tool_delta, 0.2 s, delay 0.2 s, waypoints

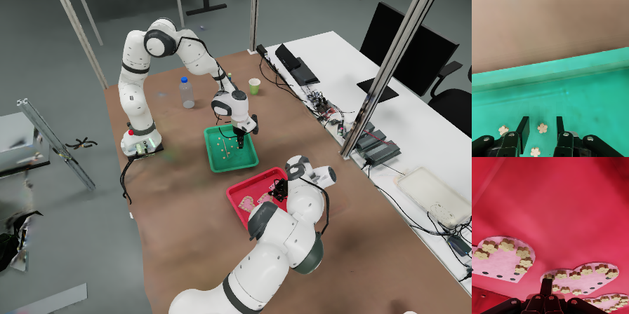R 174 1173 671, -62 76 18, -27 1 -96, 0. L 25 1160 979, 4 100 0, 6 0 -100, 33. Camera 1196, 0 79 61, 100 0 0

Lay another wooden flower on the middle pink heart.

R502504503498500500501 L498499500500500500499
